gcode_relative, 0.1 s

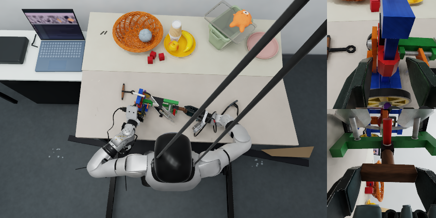R 276 -75 85, 37 93 0, 0 0 100, 59. L 289 154 86, 91 -24 -35, -22 -97 8, 39. Camera -37 39 1046, 31 0 -95, 1 -100 1

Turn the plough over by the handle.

T1 G91 G1 X0.0 Y0.0 Z0.0 A0.0 B0.0 C0.0 S18.8
T2 G91 G1 X0.0 Y0.8 Z0.0 A0.0 B0.1 C0.2 S79.5
